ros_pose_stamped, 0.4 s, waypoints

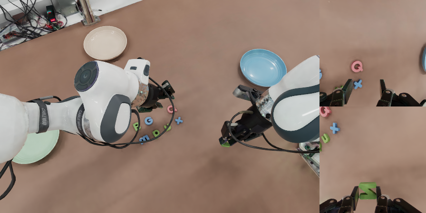R 140 -179 102, -1 44 -90, -46 -80 -39, 31. L 360 -71 114, 2 -55 -83, -1 -83 55, 47. Camera 89 106 759, 37 -21 -91, -48 -88 1
right_pose: {position: {x: 0.1396, y: -0.1790, z: 0.1022}, orientation: {x: -0.946, y: 0.230, z: 0.060, w: 0.220}}
right_gripper: {position: 0.0307}
left_pose: {position: {x: 0.3599, y: -0.0712, z: 0.1145}, orientation: {x: 0.957, y: -0.001, z: 0.010, w: 0.289}}
left_gripper: {position: 0.0471}

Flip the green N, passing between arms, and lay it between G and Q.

right_pose: {position: {x: 0.2460, y: -0.1146, z: 0.1441}, orientation: {x: -0.810, y: 0.386, z: 0.198, w: 0.394}}
right_gripper: {position: 0.0004}
left_pose: {position: {x: 0.3756, y: -0.0257, z: 0.1530}, orientation: {x: 0.876, y: 0.007, z: 0.007, w: 0.482}}
left_gripper: {position: 0.0474}
